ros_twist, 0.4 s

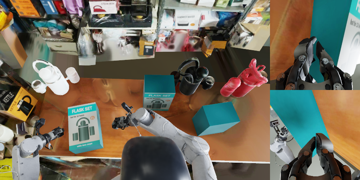R 427 185 90, 2 81 -59, -24 -57 -78, 0. L 375 500 96, 60 -36 -72, 30 -72 62, 0. Camera 75 30 1210, 47 2 -88, 3 -100 0

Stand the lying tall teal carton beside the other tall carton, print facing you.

right_twist: {linear: {x: 0.024, y: 0.075, z: -0.033}, angular: {x: 0.05, y: -0.26, z: 0.10}}
right_gripper: {position: 0.000}
left_twist: {linear: {x: 0.001, y: 0.015, z: -0.064}, angular: {x: -0.62, y: 0.81, z: 0.46}}
left_gripper: {position: 0.000}
